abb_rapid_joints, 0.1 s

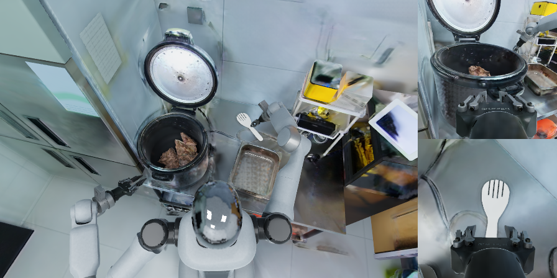R joints -145 -70 51 43 111 -25 -37, 735 -295 98, 35 23 -91, 58 -81 2, 62. L joints 145 -50 -108 -123 -61 23 60, 293 354 296, 66 -62 -42, -64 -76 12, 28. Camera -149 11 1374, 52 0 -85, -3 -100 -2
T_ROB_R: MoveAbsJ [-145.4,-70.0,51.3,42.9,111.2,-25.5,-36.9], vmax, fine, tool0;
T_ROB_R: g_MoveTo 61.5;
T_ROB_L: MoveAbsJ [144.6,-50.2,-108.2,-122.8,-61.0,23.0,59.7], vmax, fine, tool0;
T_ROB_L: g_MoveTo 28.0;

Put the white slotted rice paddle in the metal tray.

T_ROB_R: MoveAbsJ [-147.7,-70.6,52.2,40.3,113.0,-25.6,-35.4], vmax, fine, tool0;
T_ROB_R: g_MoveTo 62.7;
T_ROB_L: MoveAbsJ [146.8,-52.0,-110.0,-122.4,-60.6,23.5,55.9], vmax, fine, tool0;
T_ROB_L: g_MoveTo 28.2;
